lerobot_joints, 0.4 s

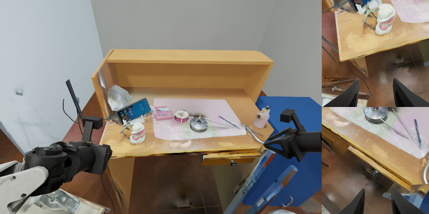R joints 10 -70 -7 124 -60 -52 16, 512 -316 147, 56 44 -70, 63 -78 1, 34. L joints 14 76 -21 -143 114 36 -59, 452 236 171, 69 -14 -71, -20 -98 0, 43. Torso joints -438. Base. Camera 155 61 577, 79 0 -61, 0 -100 0
{"right_j1.pos": 9.8, "right_j2.pos": -70.1, "right_j3.pos": -7.2, "right_j4.pos": 123.5, "right_j5.pos": -59.8, "right_j6.pos": -51.6, "right_j7.pos": 15.5, "right_grip.pos": 37, "left_j1.pos": 13.6, "left_j2.pos": 75.7, "left_j3.pos": -21.3, "left_j4.pos": -142.9, "left_j5.pos": 113.6, "left_j6.pos": 35.7, "left_j7.pos": -59.4, "left_grip.pos": 48, "t1.pos": -438.1, "forward.pos": 0.0, "left.pos": 0.0, "turn_left.pos": 0.0}

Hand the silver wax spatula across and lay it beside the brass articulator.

{"right_j1.pos": 9.8, "right_j2.pos": -70.1, "right_j3.pos": -7.2, "right_j4.pos": 123.5, "right_j5.pos": -59.8, "right_j6.pos": -51.6, "right_j7.pos": 15.5, "right_grip.pos": 38, "left_j1.pos": 13.6, "left_j2.pos": 75.7, "left_j3.pos": -21.3, "left_j4.pos": -142.9, "left_j5.pos": 113.6, "left_j6.pos": 35.7, "left_j7.pos": -59.4, "left_grip.pos": 49, "t1.pos": -438.1, "forward.pos": 19.4, "left.pos": -4.1, "turn_left.pos": 0.0}
